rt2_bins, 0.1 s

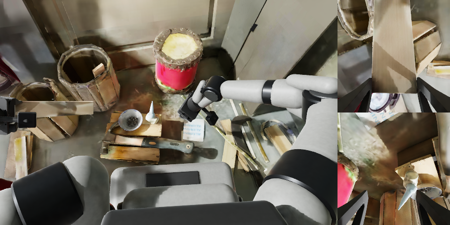R 397 -74 241, 20 29 -93, -81 58 1, 60. L 344 482 417, 61 -1 -79, -78 17 -60, 56. Camera 14 21 990, 45 -3 -89, -7 -100 0

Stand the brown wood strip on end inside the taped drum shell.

0 128 128 128 128 128 128 82 144 123 142 146 125 113 212
